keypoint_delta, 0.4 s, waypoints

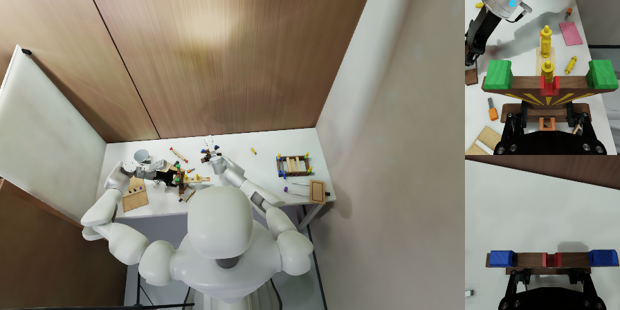R -159 1253 765, -23 71 67, 95 0 33, 48. L -314 1174 570, 85 52 5, 6 -1 -100, 48. Camera 1298, -2 85 52, 100 3 0

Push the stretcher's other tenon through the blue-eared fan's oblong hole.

R501468500539500514457500486 L501499500496503545502502457
